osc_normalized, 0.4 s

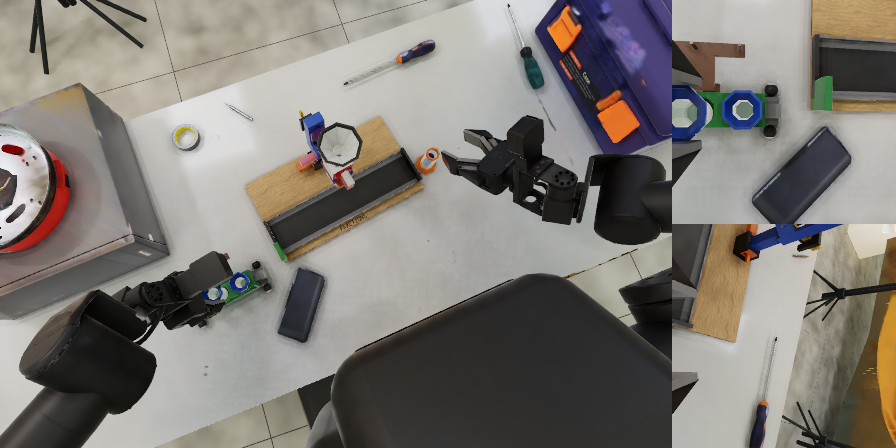R 341 -275 191, 79 32 -53, 37 -93 0, 55. L 251 268 153, 3 -25 -97, -99 -14 1, 40. Camera 158 49 893, 18 -7 -98, -36 -93 0

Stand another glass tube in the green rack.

[0.000, 0.000, 0.000, 0.000, 0.000, 0.000, -0.05, 0.010, 0.013, -0.013, 0.003, -0.002, 0.001, 1.00]
